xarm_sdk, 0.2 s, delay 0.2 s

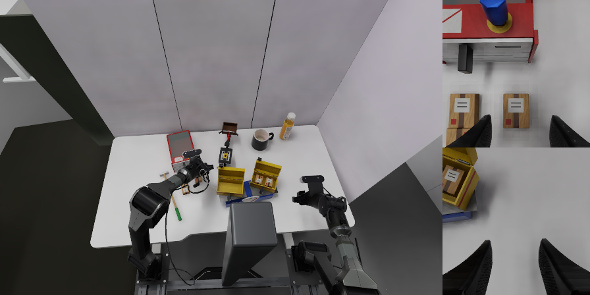R 212 -325 177, 52 2 -86, 3 -100 0, 40. L 383 124 97, 40 9 -91, 22 -98 0, 48. Camera -127 34 1072, 55 -3 -84, -5 -100 0
right.set_servo_cartesian([212.4, -324.6, 176.6, -179.7, -31.2, 1.5])
right.set_gripper_position(345)
left.set_servo_cartesian([382.5, 124.0, 96.8, 179.8, -24.2, 12.7])
left.set_gripper_position(415)

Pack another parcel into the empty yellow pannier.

right.set_servo_cartesian([212.1, -324.6, 176.4, -179.7, -31.1, 1.5])
right.set_gripper_position(339)
left.set_servo_cartesian([383.9, 129.2, 72.3, 179.9, -23.7, 13.7])
left.set_gripper_position(420)
